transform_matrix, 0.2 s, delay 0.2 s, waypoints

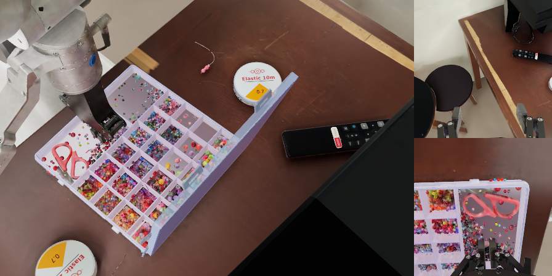R 196 -49 13, -1 0 -100, -100 -7 1, 5. L 255 441 285, 75 -29 -59, -37 -93 -1, 71. Camera 491 -169 555, -30 34 -89, 74 67 0
right matrix: 0.067 -0.998 -0.006 0.196 -0.998 -0.067 0.004 -0.049 -0.004 0.006 -1.000 0.013; gripper: 0.005
left matrix: 0.543 -0.368 0.755 0.255 -0.225 -0.930 -0.292 0.441 0.809 -0.011 -0.588 0.285; gripper: 0.071

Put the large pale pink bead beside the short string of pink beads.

right matrix: 0.047 -0.999 -0.003 0.199 -0.999 -0.047 0.007 -0.049 -0.007 0.002 -1.000 0.018; gripper: 0.000
